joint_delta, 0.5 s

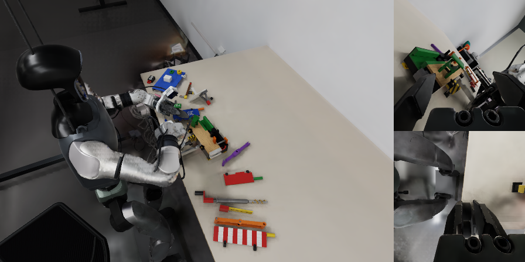R joints -66 -35 70 -10 26 63 49, 253 -27 29, -2 28 -96, 100 8 0, 13. L joints -17 31 -2 16 -63 40 -48, 334 87 98, 54 -84 4, -56 -32 76, 82. Camera 117 -545 792, 26 58 -77, 92 -40 0

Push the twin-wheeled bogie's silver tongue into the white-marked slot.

R481514513567488454529487 L500500500500500500500501
